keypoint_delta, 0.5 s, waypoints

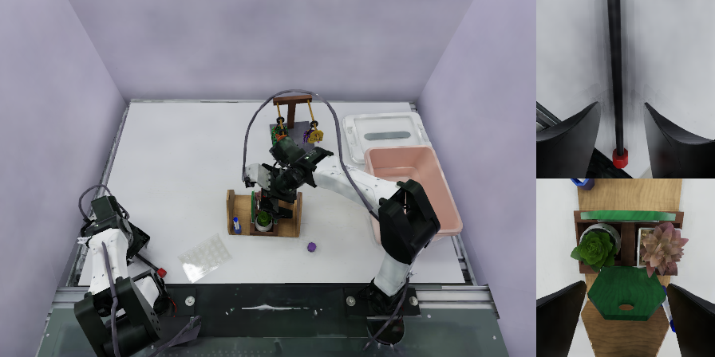R 23 851 434, -52 86 2, 4 0 100, 87. L -385 922 308, -28 94 20, 54 -1 84, 48. Camera 948, 0 86 52, 100 0 0

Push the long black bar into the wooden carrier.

R500499500499500496499500505 L498510499500500494503499503
